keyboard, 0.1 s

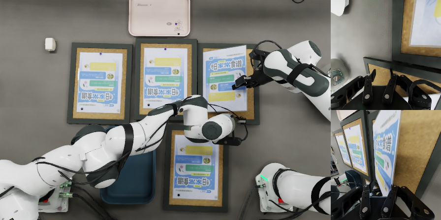R 331 1147 206, -52 82 -24, 84 55 3, 55. L 334 1228 71, 48 86 17, -88 48 5, 50. Camera 1267, 0 100 9, 100 0 0

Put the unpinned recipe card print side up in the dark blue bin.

R> a6 r6 i2 e2 x1
